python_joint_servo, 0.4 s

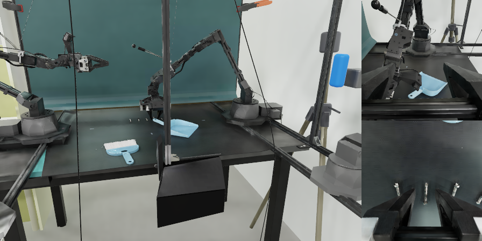R joints -11 30 8 -20 52 -90, 148 -34 14, 29 -1 -96, -1 100 -1, 26. L joints 1 -55 68 -1 -12 -1, 0 179 308, 1 -100 0, -100 -1 3, 65. Camera -1128 133 425, 92 -22 -32, -23 -97 0
right.servo_j([-0.191, 0.520, 0.132, -0.354, 0.901, -1.563])
right.gripper.move(0.026)
left.servo_j([0.010, -0.957, 1.182, -0.016, -0.218, -0.011])
left.gripper.move(0.065)

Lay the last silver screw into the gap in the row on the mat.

right.servo_j([-0.211, 0.445, 0.078, -0.274, 1.017, -1.653])
right.gripper.move(0.027)
